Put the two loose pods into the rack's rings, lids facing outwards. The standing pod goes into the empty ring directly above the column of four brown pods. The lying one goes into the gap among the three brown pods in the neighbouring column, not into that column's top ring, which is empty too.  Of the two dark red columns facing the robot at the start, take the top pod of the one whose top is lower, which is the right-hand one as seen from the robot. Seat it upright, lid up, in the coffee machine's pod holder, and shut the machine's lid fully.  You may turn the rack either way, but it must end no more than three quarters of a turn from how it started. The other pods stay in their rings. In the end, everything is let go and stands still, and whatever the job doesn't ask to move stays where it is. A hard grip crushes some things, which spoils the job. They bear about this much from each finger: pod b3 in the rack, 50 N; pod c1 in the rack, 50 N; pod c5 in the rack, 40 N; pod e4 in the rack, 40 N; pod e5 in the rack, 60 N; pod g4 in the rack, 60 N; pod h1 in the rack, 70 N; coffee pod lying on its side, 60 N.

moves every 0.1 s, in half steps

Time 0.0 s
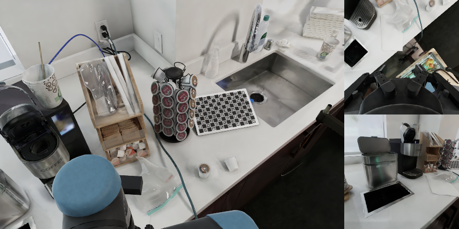C548 R474642285499600501600501494085

R522502545520494505500
R545506591538488508500
R565508632555484511500
R580510658567480514500
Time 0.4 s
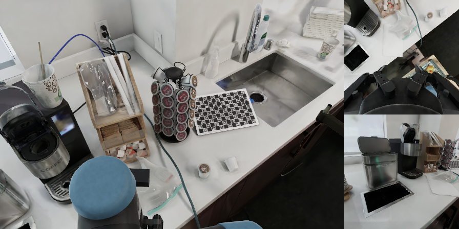C548 R478642294496599514600504498085

R587510671573480514500
R593510677575478516500
R595510677577478516500
R597510679577478514500
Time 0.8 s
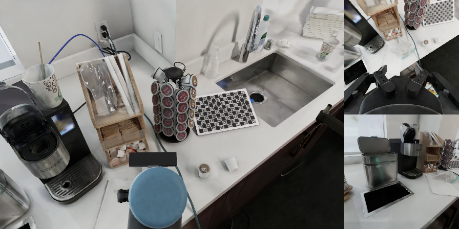C548 R488643315486589543599511509085

R597510677579478514500
R597510677579478514500
R595510677579478514500
R595512675579476514500
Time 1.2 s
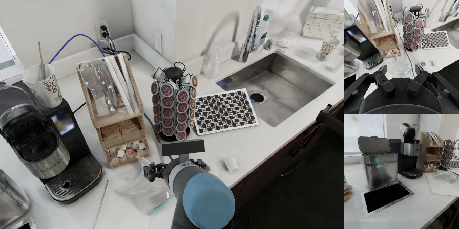C548 R500644338476569568597512522085

R595512675577476516500
R593512673577476516500
R593514671577476516500
R593514669577476516500
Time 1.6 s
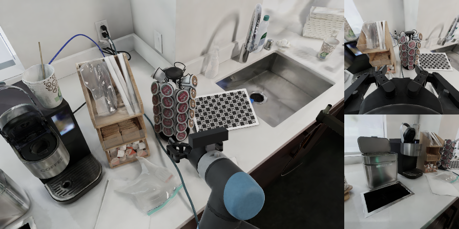C548 R511644361465542584593509535085

R591516667577476516500
R591518667577476516500
R569518626559482513500
R548520585542486508500
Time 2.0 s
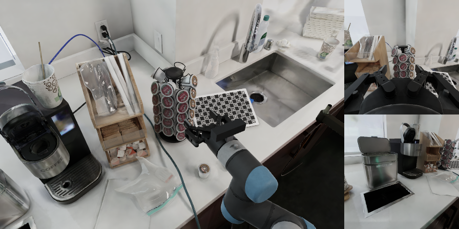C548 R521644380456513589590502544085

R528520548524492505500
R513516523512496503500
R507510510
R504506504
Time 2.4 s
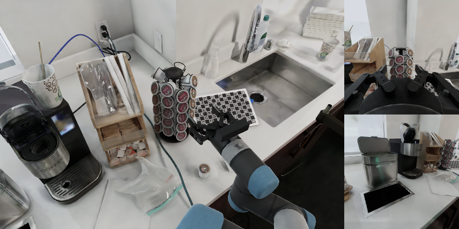C548 R523645384453505588588500547085

R502504502
R502504502
hold
hold
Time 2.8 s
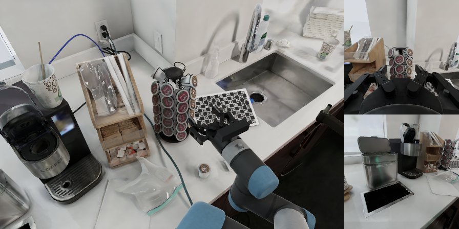C548 R524646384453505588588500547085

hold
hold
hold
R474504535500498500473
R450508569500498500473
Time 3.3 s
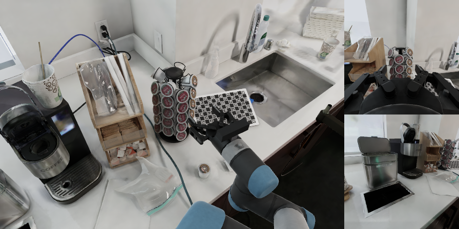C548 R523646385453505588588500547084

R429512598500496500473
R416514618
R422514610500498500489
R433512597
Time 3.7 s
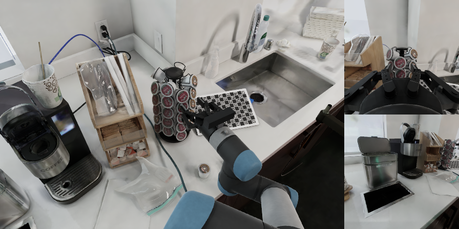C548 R515648398452505588588500548058

R452508570
R467506546
R481504527
R489502515
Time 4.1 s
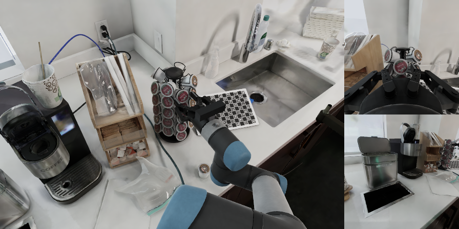C548 R510648404452505588588500548058

R494502508500500500467
R496500504500500500467
R496500502500500500467
hold
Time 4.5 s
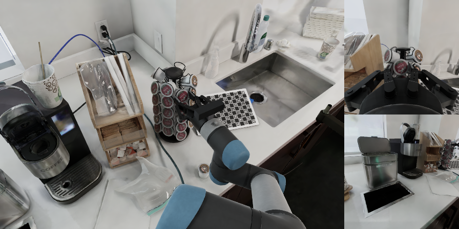C548 R510648405452505588588500548047

R500500500498500500479
R500500500498500500478
R500500500500500500478
R507494486
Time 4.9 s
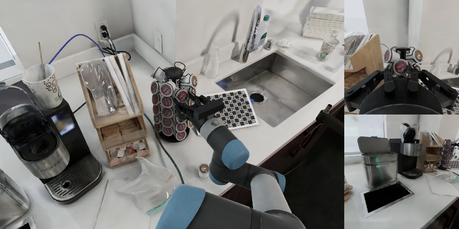C548 R510648405452505587588500548047

R513488475
R529474449
R542460426
R537448398496498498490
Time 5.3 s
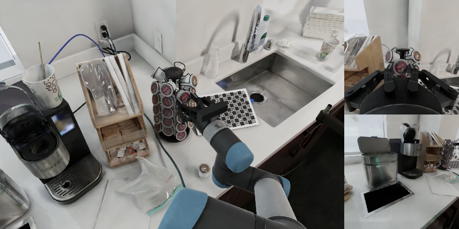C548 R512646401452505587588500548047

R531440377492496496490
R477446367483494487490
R427452360473490481490
R379462359465488474490
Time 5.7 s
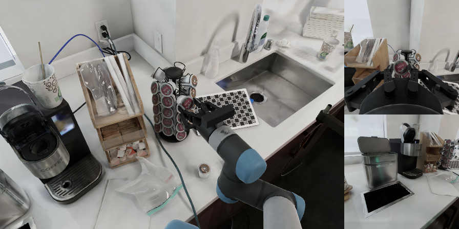C548 R511639386450513586587500550047

R349470360460486470490
R331478359456486468490
R321480358454484465490
R319482356454484465490
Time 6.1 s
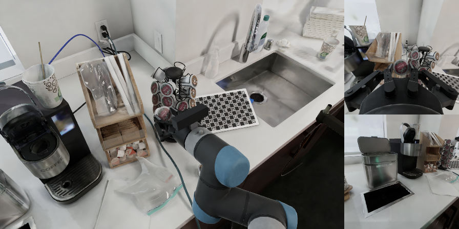C548 R492636371449535579584499555047

R317482356454484465490
R317480360454484465490
R317478364454484465490
R316478374454486465490
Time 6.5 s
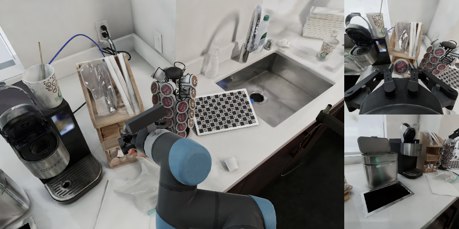C548 R469634355450556566580499561047

R314478382456486466490
R311478396458486466490
R309478408460488466490
R306482424462488466490
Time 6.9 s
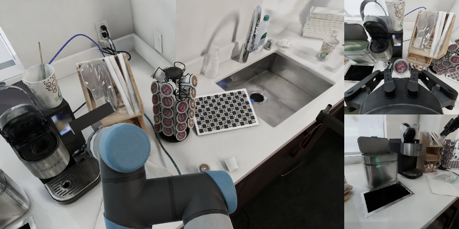C548 R447632343456574551576500565047

R303486437462488466490
R302488451464490466490
R302492463466490468490
R349494474475494475490
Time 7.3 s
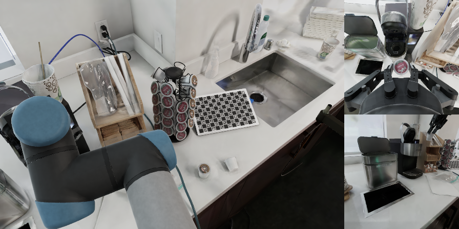C548 R423631337465587536573500569047

R397496482483496483490
R443498489490498491490
R472498495496498496490
R488498499
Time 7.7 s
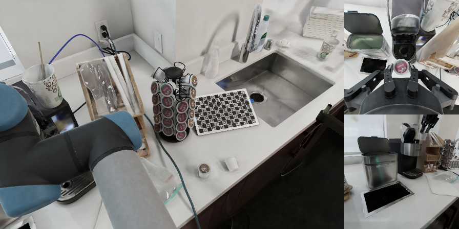C548 R413631335470590531572500570047

R496498500
hold
hold
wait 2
R480494539498500498490
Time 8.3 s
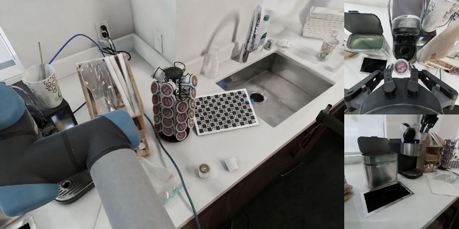C548 R413630335470590531571500570047

R456488576494502496490
R434482611492502494490
R421480634490502491490
R436498607492502494490
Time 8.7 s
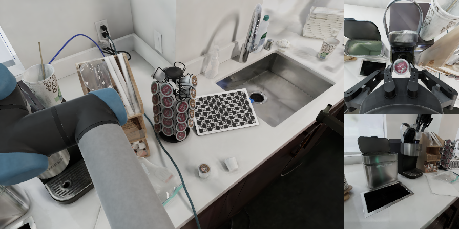C548 R406628346472592529572500570047

R456520572494500496490
R476540539
R489556515
R496566506
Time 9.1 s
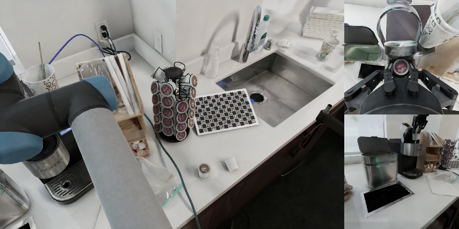C548 R402632353473593527572500569047

R498574502
R500580500
R500580498
R500562498
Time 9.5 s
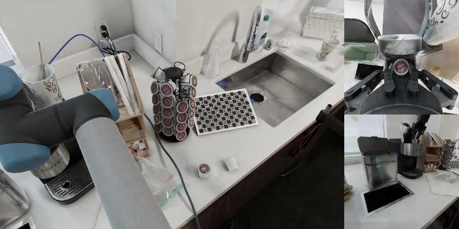C548 R402641353474593527572500570047

R500544496
R500526496500500500515
R500514496500500500515
R500506496500500500515
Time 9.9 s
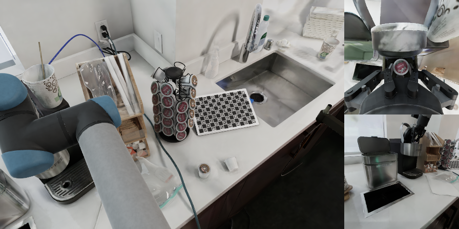C548 R402645353474593527572500570047

R500502496500500500515
R500500498500500500509
hold
hold
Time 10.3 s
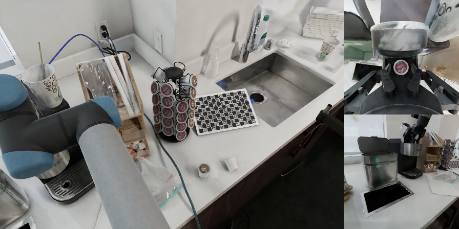C548 R402645353474593527572500570062

hold
R515460485
R528422471
R536382464
R540354460
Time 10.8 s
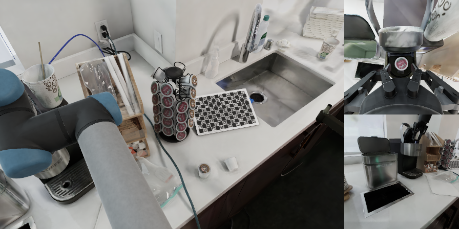C548 R404638350474593526572500570062

R523332477504500504460
R506320492508500506460
R477328523510500509460
R454340546510500509460
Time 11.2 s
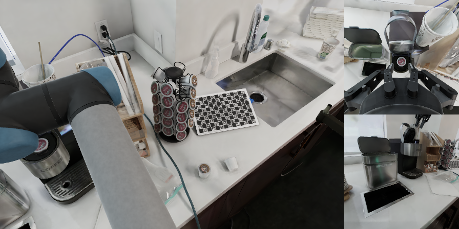C548 R405618349472592529572500570038

R428390572506500504460
R409436591502500502470
R409490593498500500478
R415532588496500498480
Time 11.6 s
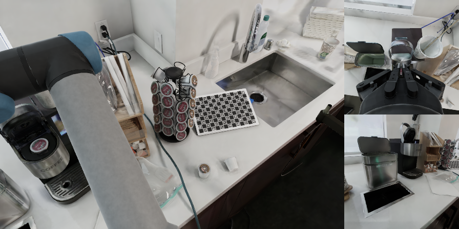C548 R396607358471591530572500570003

R439560563500500500494
R462578542504500504500
R496570506513500513500
R523560479521500521500
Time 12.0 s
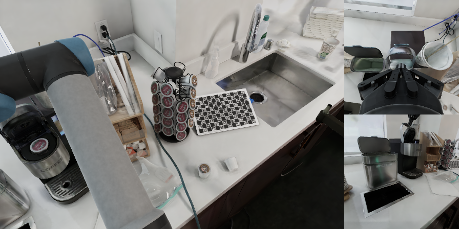C548 R391615364469590532572500570001

R544548456532500530499
R557540441538500538499
R564542435544500542499
R566546433546500544499
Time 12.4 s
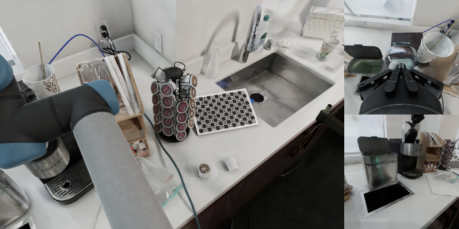C548 R396619358457578545572500570001

R566552433548500547499
R564558435548500547499
R559564439548500547499
R557570443548500547499
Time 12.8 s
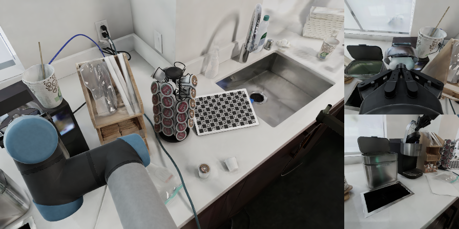C548 R403626351443558559572500570001

R549566453542500540499
R540562460536500536499
R532554470529500528499
R523546477523500523499
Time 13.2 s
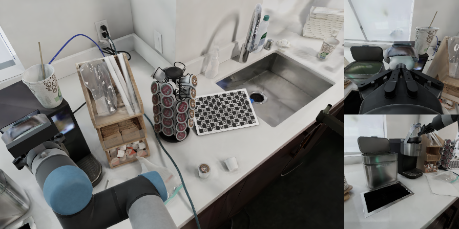C548 R408633345436538567572500570001

R515534487515500515499
R508524494510500509499
R506516498
R504512502
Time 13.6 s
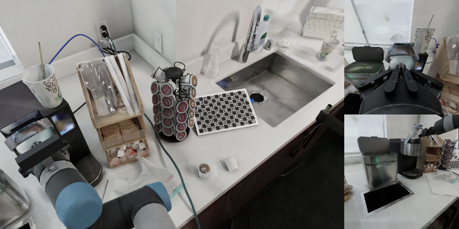C548 R409635344434531568572500570001

R502510504
R502510504
R500508504
R500506504
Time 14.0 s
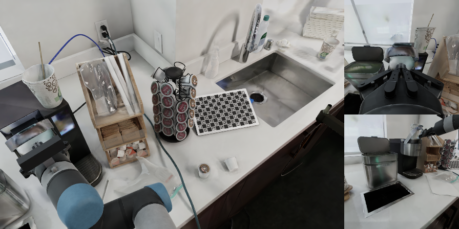C548 R410636344434530569572500570001

R500504502
R500504502
R500504502
R500504502
R500504502
R500504502
R500504502
R500504502
R500504502
R500504502
R515488489
R527472473
R557458443
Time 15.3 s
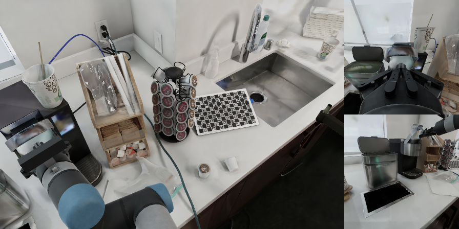C548 R411635343434531568572500570001

R581444416
R611436404498500498499
R633434401498498498499
R659438444492494492540
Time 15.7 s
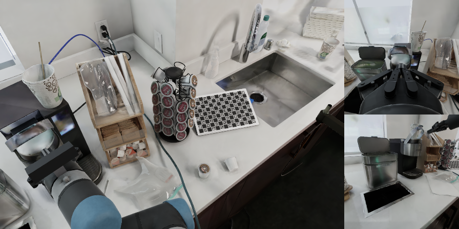C548 R423628333434532568572500570001

R677446489489490487540
R686454546485486481540
R690462586483484479540
R690464614481482477540
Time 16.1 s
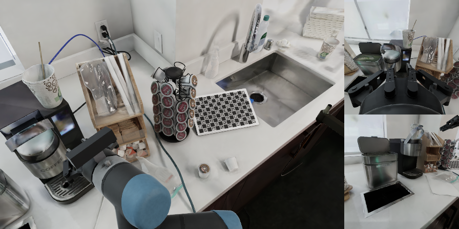C548 R445624337434542562568499573036

R691464630481482477540
R691464638481482477537
R689466644481480477536
R682472652481480477522
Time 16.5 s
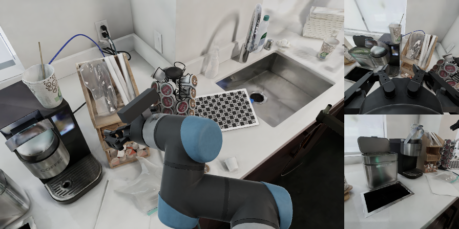C548 R468621354434553553562499578074

R676476658481480475507
R663486665481480475500
R653494672481480475500
R637504682483480475500
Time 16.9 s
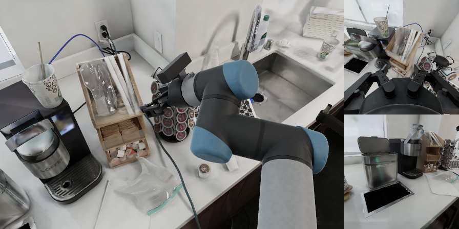C548 R488620374436564543556500583078

R622512687483480475500
R606520694485482475500
R592526697487482475500
R577532700487482477500
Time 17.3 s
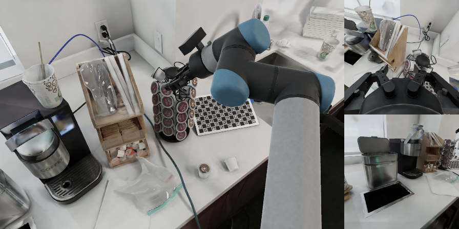C548 R502622398440573534549500587078

R567536702489482477500
R546530651491486483500
R529522600495490488500
R513512553496494494500
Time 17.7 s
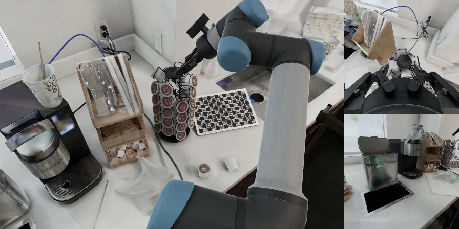C548 R509626418444578527544501590078

R503504524
R499498510
R496496504
R496496500
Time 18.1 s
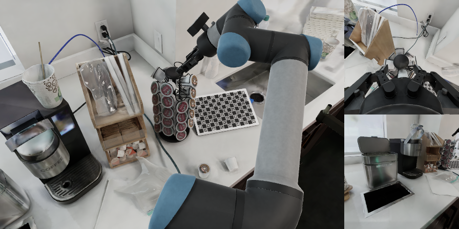C548 R509627420444579526543501590078

R496496498
R498496498
R498498498
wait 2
R481524509
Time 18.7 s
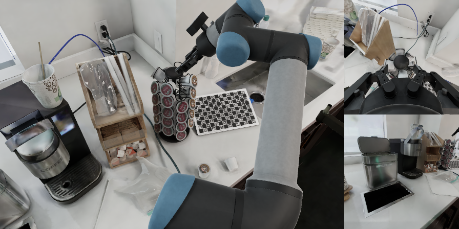C548 R509627420444579526543501590078

R461550518
R453562524
R449566523
R461552518
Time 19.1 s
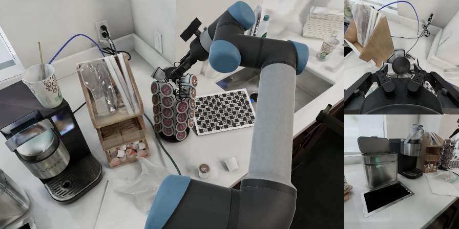C548 R504633423444579526543501590078

R471536512
R484522507
R492512504
R496508502500500498462
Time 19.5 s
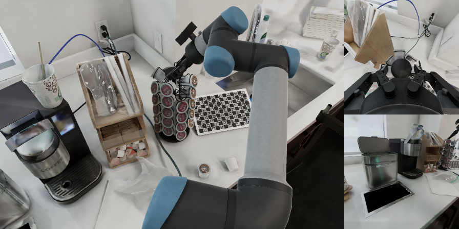C548 R501636424444579526543500590078

R498506502500500500462
R500504500500500500462
R500502500500500500463
R500502500500500500477
